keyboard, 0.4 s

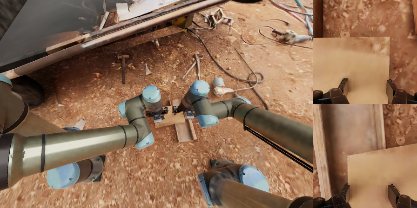R 143 692 253, -13 99 -1, -99 -13 -3, 61. L -3 697 239, 9 100 1, -98 9 -17, 61. Camera 759, -2 90 43, 100 2 0

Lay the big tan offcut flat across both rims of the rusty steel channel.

R> d23 s2 q1 x1 L> d23 r1 s3 x1
